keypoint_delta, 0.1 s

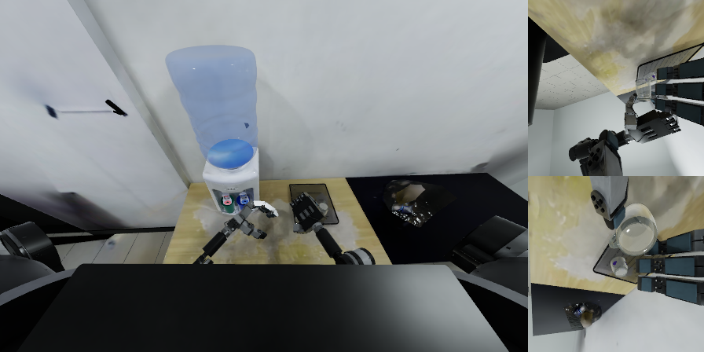R 232 723 345, 59 81 8, -20 23 -95, 45, tips -109 -58 136, -123 -129 137, -84 -130 133, -62 -150 126. L 14 654 264, 75 37 -54, 30 54 79, 103, tips -109 48 142, -151 163 135, -125 184 133, -99 202 125. Base. Camera 891, 1 75 66, 100 -1 0

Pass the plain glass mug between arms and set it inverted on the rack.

R521542568529482464523473473i501500501m500499500r500500500 L500500500499498496501502503t500500500i500501500m500500500
